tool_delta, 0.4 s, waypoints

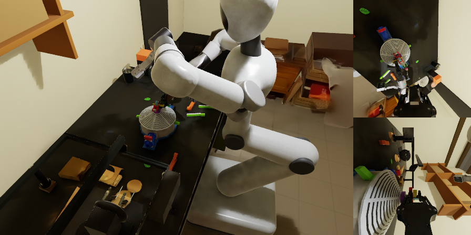R -84 805 938, -50 -1 -87, -1 -100 1, 22. L -88 629 984, -10 87 48, -74 -39 55, 37. Camera 976, 0 69 72, 100 0 0

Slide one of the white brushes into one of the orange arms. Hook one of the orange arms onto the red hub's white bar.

R502501501500500500502 L500500501500500500501
